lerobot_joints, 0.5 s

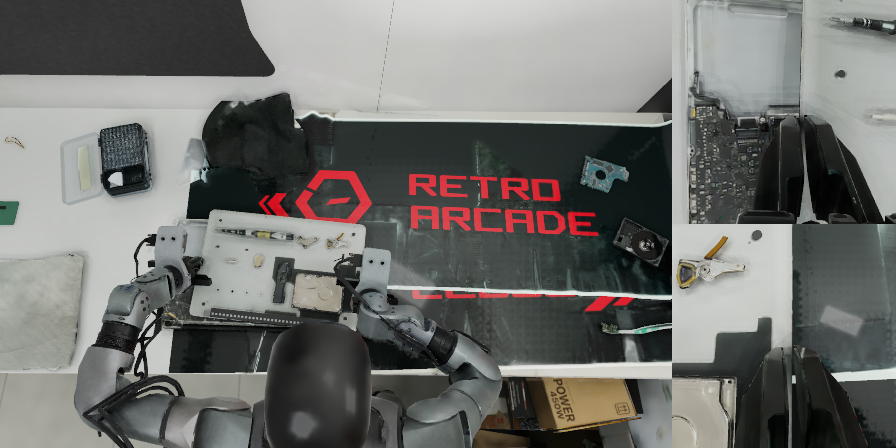R joints -43 -35 42 -26 98 23 -75, 288 -56 52, 66 9 -75, -7 -98 -18, 4. L joints -27 83 -16 2 -98 48 6, 303 265 54, 56 -20 -80, -5 -98 21, 4. Camera 13 -2 1025, 36 0 -93, 3 -100 1
{"right_j1.pos": -43.1, "right_j2.pos": -34.5, "right_j3.pos": 41.5, "right_j4.pos": -25.6, "right_j5.pos": 98.2, "right_j6.pos": 22.7, "right_j7.pos": -75.3, "right_grip.pos": 5, "left_j1.pos": -26.6, "left_j2.pos": 83.1, "left_j3.pos": -15.9, "left_j4.pos": 1.9, "left_j5.pos": -98.0, "left_j6.pos": 47.7, "left_j7.pos": 5.8, "left_grip.pos": 5}

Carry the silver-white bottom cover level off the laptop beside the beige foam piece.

{"right_j1.pos": -39.2, "right_j2.pos": -40.6, "right_j3.pos": 34.1, "right_j4.pos": -25.2, "right_j5.pos": 100.9, "right_j6.pos": 28.0, "right_j7.pos": -69.1, "right_grip.pos": 0, "left_j1.pos": -29.9, "left_j2.pos": 74.4, "left_j3.pos": -12.5, "left_j4.pos": -1.8, "left_j5.pos": -100.0, "left_j6.pos": 53.6, "left_j7.pos": 18.3, "left_grip.pos": 0}
